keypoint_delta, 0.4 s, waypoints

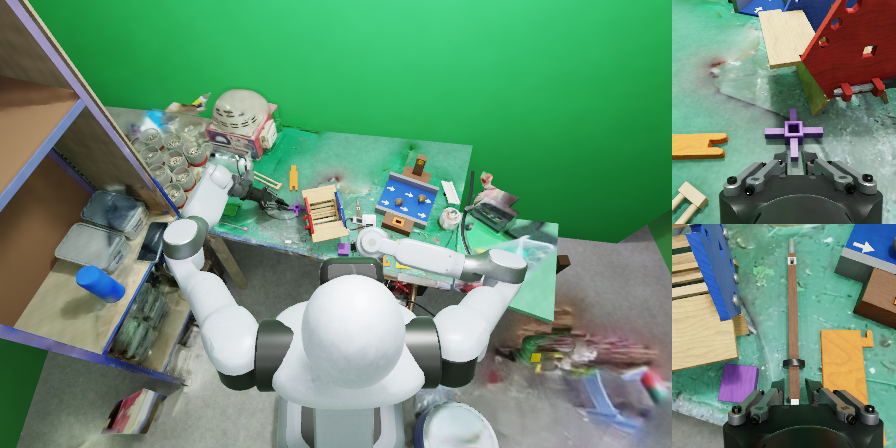R 101 1221 568, -1 92 39, 100 0 4, 24. L -178 1224 737, 71 70 4, 6 0 -100, 16. Camera 1247, 1 88 48, 100 -1 0

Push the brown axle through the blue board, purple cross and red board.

R500511504504499499495499499 L508509500498500506499501497
